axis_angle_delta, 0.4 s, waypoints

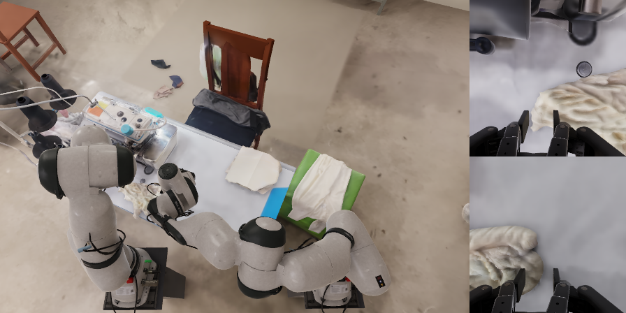R 276 241 38, 3 10 -100, -30 -95 -10, 39. L 360 523 39, 6 -19 -98, -39 -91 15, 35. Camera -145 -40 1288, 46 1 -89, -1 -100 -2

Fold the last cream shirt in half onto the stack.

right position: 0.8 0.4 -1.5; rotation: 0.35 -0.80 -0.48 2.3; gripper: 3.8
left position: -0.2 0.6 -1.9; rotation: 0.91 0.34 -0.25 2.2
